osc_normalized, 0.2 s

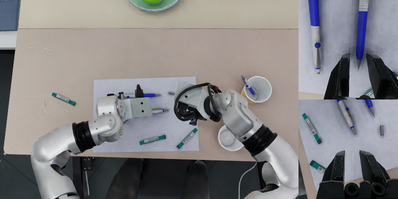R 278 -73 61, -1 58 -81, 94 -27 -20, 19. L 271 92 14, 5 -6 -100, -99 -15 -4, 21. Camera 164 -25 864, 18 5 -98, 3 -100 -5

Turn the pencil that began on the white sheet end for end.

[0.000, 0.000, 0.000, 0.000, 0.000, 0.000, 0.51, -0.006, -0.012, -0.005, -0.008, 0.000, -0.013, 1.00]
